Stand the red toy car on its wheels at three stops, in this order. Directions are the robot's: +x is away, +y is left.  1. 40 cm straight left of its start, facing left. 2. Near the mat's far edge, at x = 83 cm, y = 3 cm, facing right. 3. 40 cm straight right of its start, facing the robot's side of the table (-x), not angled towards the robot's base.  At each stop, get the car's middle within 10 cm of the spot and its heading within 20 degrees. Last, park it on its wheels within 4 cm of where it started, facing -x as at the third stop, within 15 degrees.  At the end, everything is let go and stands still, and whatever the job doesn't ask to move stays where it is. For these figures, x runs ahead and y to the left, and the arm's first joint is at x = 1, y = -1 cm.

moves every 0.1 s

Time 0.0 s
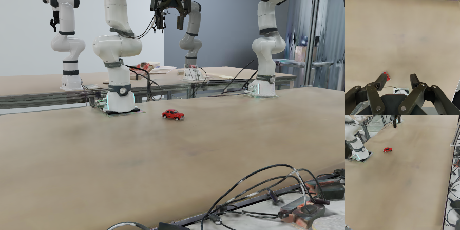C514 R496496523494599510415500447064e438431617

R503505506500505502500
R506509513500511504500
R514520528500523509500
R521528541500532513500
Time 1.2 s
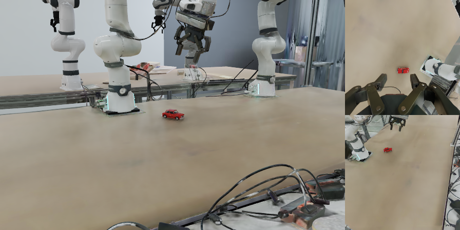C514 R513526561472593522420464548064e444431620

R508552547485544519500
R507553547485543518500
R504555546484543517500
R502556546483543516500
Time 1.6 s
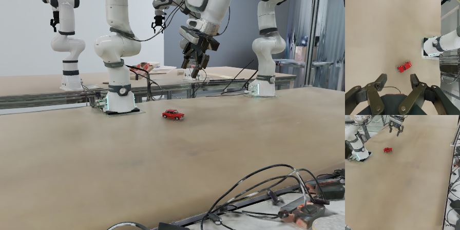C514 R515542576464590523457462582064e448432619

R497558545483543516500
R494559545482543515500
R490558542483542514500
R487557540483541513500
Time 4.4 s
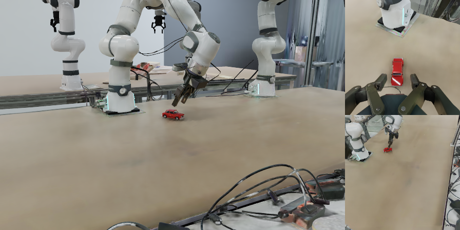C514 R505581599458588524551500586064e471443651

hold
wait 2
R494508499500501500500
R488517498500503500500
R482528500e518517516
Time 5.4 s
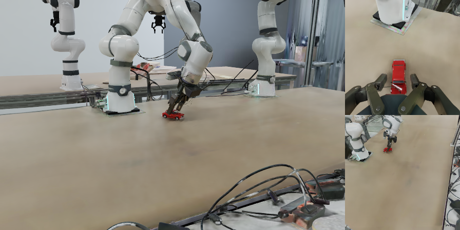C514 R498592601460588525553500585064e477449657

R494513501e513514509
R498506500
R500503502
R502501505502501500492
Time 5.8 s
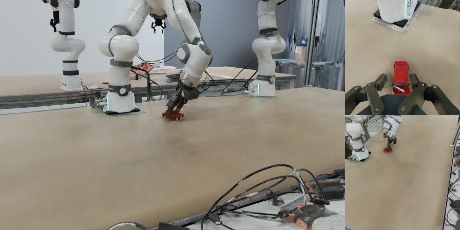C514 R497594600460588523553502585064e479452660

R502501505502501500492
R502501505502500500492
R501500505
R501500504
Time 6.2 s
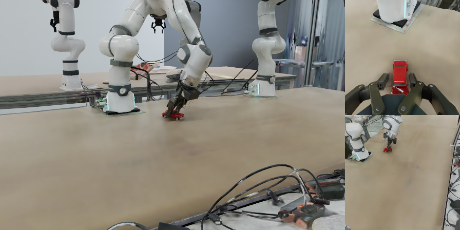C514 R497594600459588523553502585056e479452660

R502499502
R502499502
R502499501
R501499501
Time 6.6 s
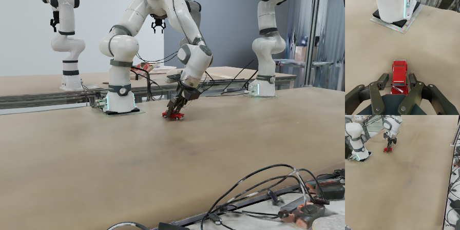C514 R497594601459588524553501585056e480452660

R501499501
R500499502
R500499502501500500490
R500499502501500500490
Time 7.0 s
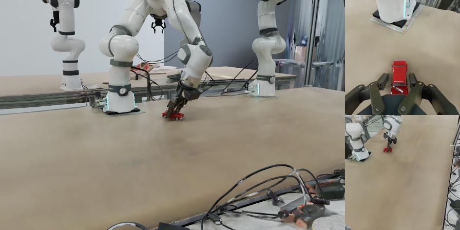C514 R497594601459588525553501585052e480452660

R500499502501500500490
hold
hold
hold
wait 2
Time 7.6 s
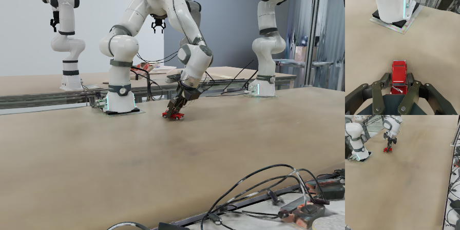C514 R497594601459588525553500585046e480452659

hold
hold
hold
R499499499499500501460
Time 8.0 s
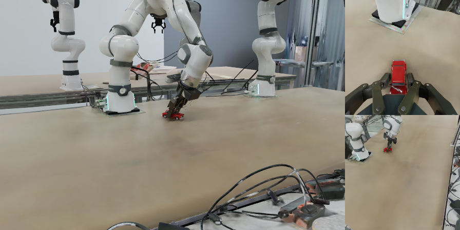C514 R497594601460588526553499585046e479452659

R500498498499500501460
R500498498499500501460e504510514
R500497498499500501461e505513517
R500492497499500500461
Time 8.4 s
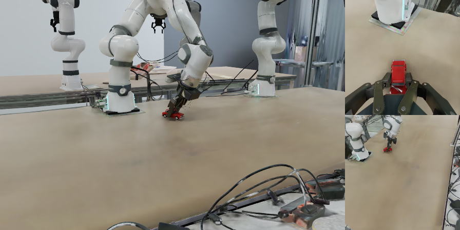C514 R497594602459587527553498584039e479452659

R500487495498500500461
R507478498497497500490e494511532
R514471502497494500490e490512538
R532470510496487500490
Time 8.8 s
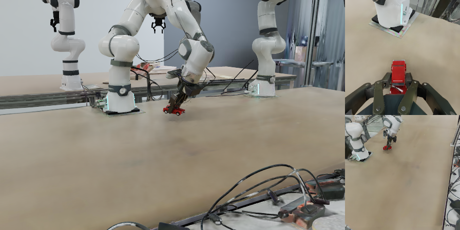C514 R500588604461587530552495585039e477451661

R547473515494481501490
R563481521493474502490e504532546
R573486525492469503490e512540546
R580494527491466503490
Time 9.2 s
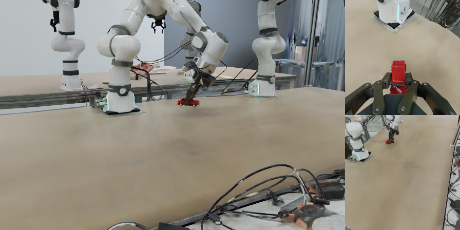C514 R520580615459589522533492594039e475453667

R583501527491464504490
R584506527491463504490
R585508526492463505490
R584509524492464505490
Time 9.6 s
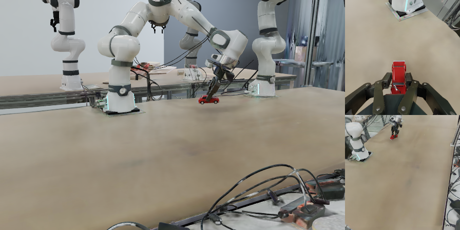C514 R547578628457590504498495600035e481462673

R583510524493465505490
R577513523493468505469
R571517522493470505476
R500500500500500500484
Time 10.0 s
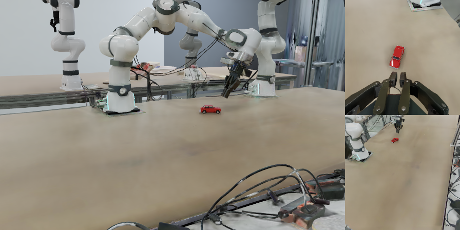C514 R571576638459591490470497595005e490472672

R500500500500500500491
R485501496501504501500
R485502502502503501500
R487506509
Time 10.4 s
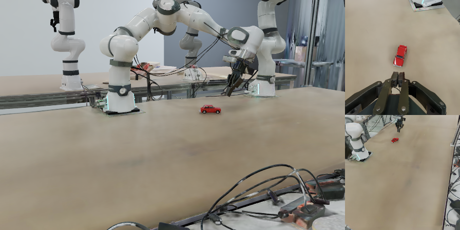C514 R572574634460591491472498596000e491472670

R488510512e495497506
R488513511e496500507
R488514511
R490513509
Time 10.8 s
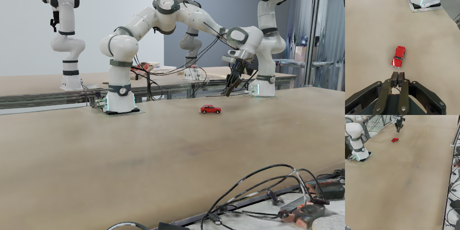C514 R570575636459591492472496596000e490472671

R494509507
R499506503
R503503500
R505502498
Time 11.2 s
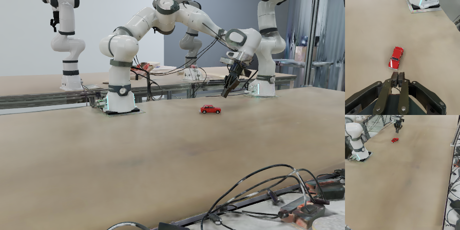C514 R568576638458590492472495596000e489472672

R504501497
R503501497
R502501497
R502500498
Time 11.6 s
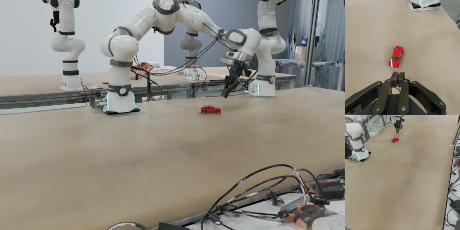C514 R568576638459591492472496596000e489472672

R502500498
R497500497500502498540
R493501496500503495540
R482501494501506491540
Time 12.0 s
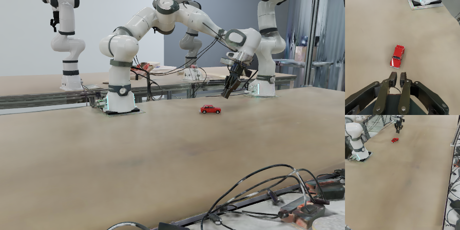C514 R569577636461592492474497596015e488471673

R471500496502508487540
R460498499504510484540
R452497502506511482535
R447500504507511481525
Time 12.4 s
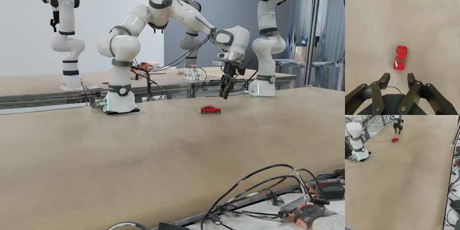C514 R564578631478597494484502599054e478462677

R445503505508511481515
R448508506507510482505
R453511507507509484500
R463512509506506487500
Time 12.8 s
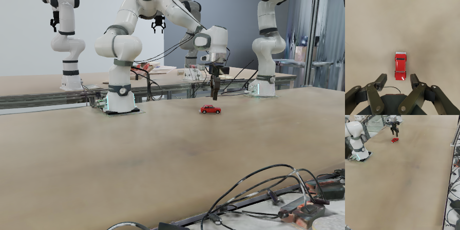C514 R551581628497600498498502600064e463451678

R473511510505503490500e474477487
R484507511504500493500e483484488
R492502511504499496500
R497499512504497497500
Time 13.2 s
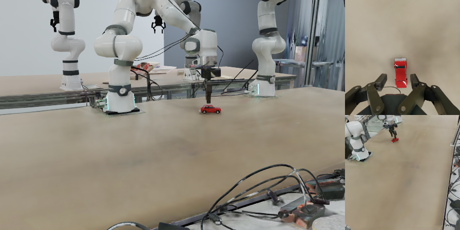C514 R546584628503600498503502600064e458448677

R500497512504497498500
R501496512504496498500
R501496513504496499500
R500496513504496499500
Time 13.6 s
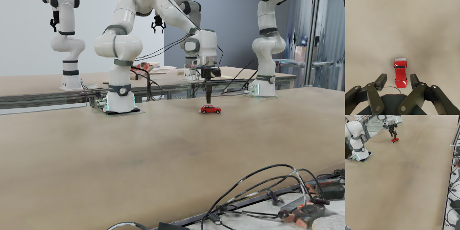C514 R546584628504600498503502600064e458448677

R500496512504497499500
R500497508503498499500
R499498504
hold
